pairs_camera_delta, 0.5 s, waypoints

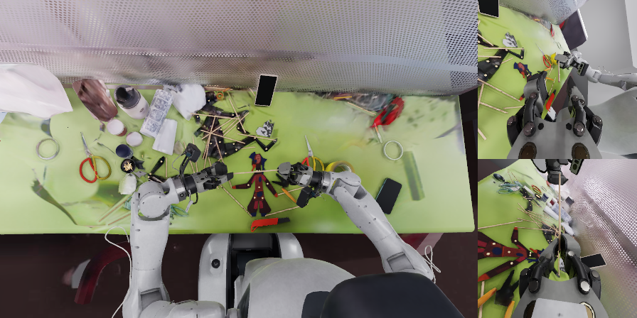R 144 39 948, -97 -25 1, 20 -82 -54, 3. L -37 45 863, 90 -30 32, 42 35 -84, 35. Camera 1110, 7 -13 -99

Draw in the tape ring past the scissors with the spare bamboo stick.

R: position x=+0 y=+0 z=+0 grip=-3 | L: position x=+33 y=+1 z=+13 rotation rx=-0.1 ry=-0.1 rz=-0.2 grip=-17
